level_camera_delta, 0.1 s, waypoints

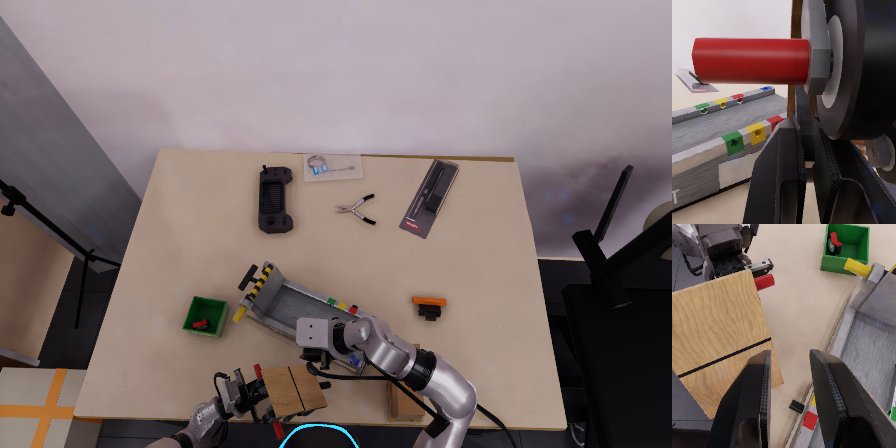R -66 846 188, -72 69 -1, 0 1 100, 23. L -132 965 150, 89 -18 42, 41 -9 -91, 8. Camera 1099, 0 88 48, 100 1 0

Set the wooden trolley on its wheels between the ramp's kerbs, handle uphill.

R500500501501500499499 L513508492473494473492
